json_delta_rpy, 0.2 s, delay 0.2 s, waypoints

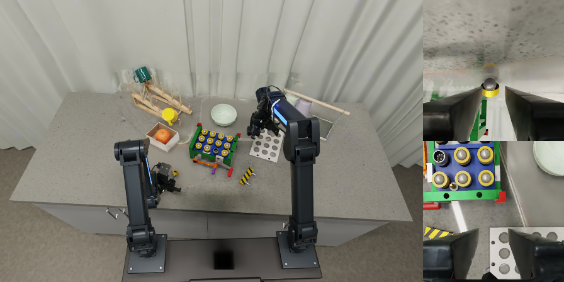R 478 -148 182, 11 27 -96, 93 -37 1, 36. L 325 223 29, 68 -31 -67, 40 92 -1, 27. Camera -164 44 1059, 56 -2 -83, -3 -100 0

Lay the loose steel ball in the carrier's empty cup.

{"right": {"position": {"x": 1.2, "y": 13.3, "z": 2.8}, "rotation": {"roll": 2.0, "pitch": -1.0, "yaw": 1.3}, "grip": 0.41}, "left": {"position": {"x": 5.1, "y": -4.5, "z": 2.7}, "rotation": {"roll": 0.0, "pitch": -2.2, "yaw": -2.0}, "grip": 0.33}}
